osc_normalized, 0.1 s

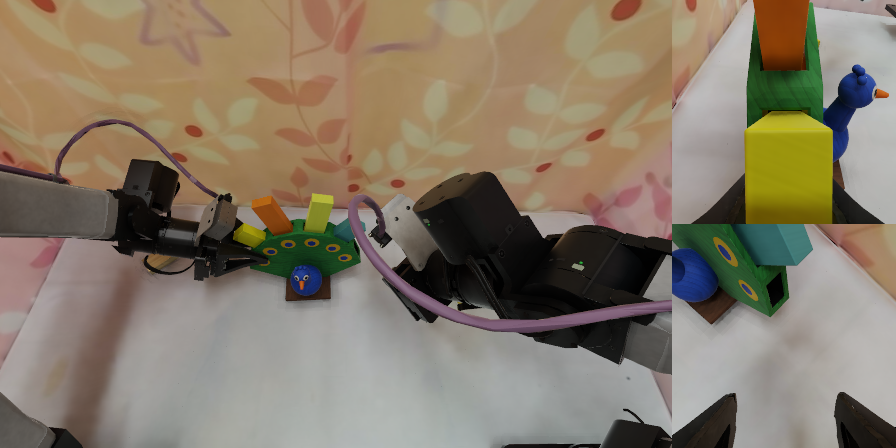R 243 -93 138, 44 32 -84, 68 -73 8, 49. L 300 119 84, -2 -95 -33, -99 -2 11, 27. Camera 53 3 574, 52 -1 -86, -1 -100 0

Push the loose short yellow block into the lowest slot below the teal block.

[0.011, -0.080, -0.022, -0.183, 0.014, 0.172, -0.12, 0.000, 0.000, 0.000, 0.000, 0.000, 0.000, 1.00]
